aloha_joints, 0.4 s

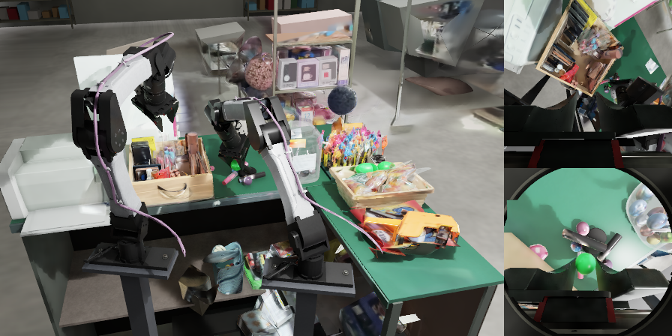R joints 36 136 116 -52 28 51, 451 24 53, 51 -22 -83, -35 -94 3, 40. L joints -7 78 88 -70 -18 -63, 305 215 262, 51 24 -82, 78 -54 33, 40. Camera -804 -187 771, 86 11 -50, 13 -99 0
[-0.126, 1.360, 1.534, -1.218, -0.315, -1.096, 0.47, 0.624, 2.366, 2.031, -0.905, 0.493, 0.887, 0.46]

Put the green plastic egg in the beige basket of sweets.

[-0.141, 1.382, 1.542, -1.212, -0.306, -1.071, 0.47, 0.611, 2.321, 2.204, -1.095, 0.483, 0.869, 0.00]
